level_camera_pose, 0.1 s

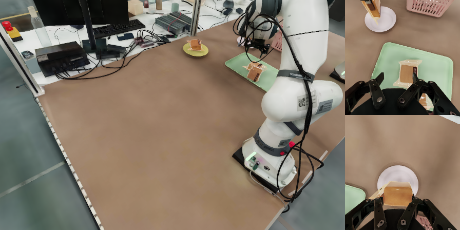R 662 670 1450, 3 100 3, 52 -4 85, 72. L 580 659 1124, 21 94 26, 82 -3 -57, 88. Camera 766, 6 76 65, 100 -8 0
R665668612503600503552496585072 L645665531521594526582497443088

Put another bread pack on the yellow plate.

R664667612500600500551500586071 L648664525518596522578500437087
